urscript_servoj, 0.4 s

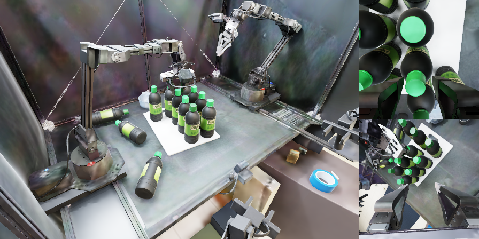R joints -10 -35 18 0 71 51, 46 -182 346, 9 57 -82, 52 -73 -44, 56. L joints 11 17 -12 -2 84 112, 79 30 192, -3 0 -100, 19 98 -1, 45. Camera -570 479 604, 66 -47 -59, -58 -82 0
servoj([-0.1677, -0.6186, 0.3227, 0.0073, 1.2420, 0.8816]) # right
rq_move(40) # right
servoj([0.1953, 0.2961, -0.2047, -0.0392, 1.4649, 1.9573]) # left
rq_move(84) # left

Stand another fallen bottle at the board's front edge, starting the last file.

servoj([0.1788, 0.1976, -0.2240, -0.0725, 1.6147, 2.0393]) # left
rq_move(59) # left
